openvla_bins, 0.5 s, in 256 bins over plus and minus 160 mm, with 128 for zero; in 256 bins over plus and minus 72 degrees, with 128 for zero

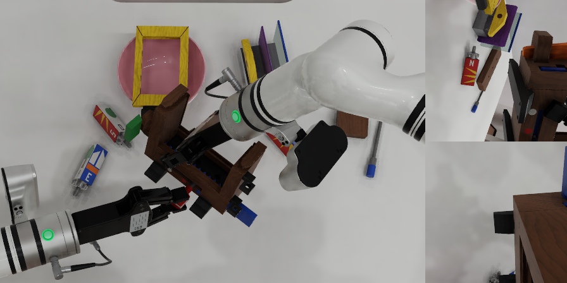R -41 8 782, -53 25 81, -58 58 -57, 52. L -48 79 754, 91 -23 35, 16 -59 -79, 20. Camera 950, 0 -27 -96

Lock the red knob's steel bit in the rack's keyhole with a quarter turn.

127 128 128 128 128 128 42 126 128 128 126 133 125 0
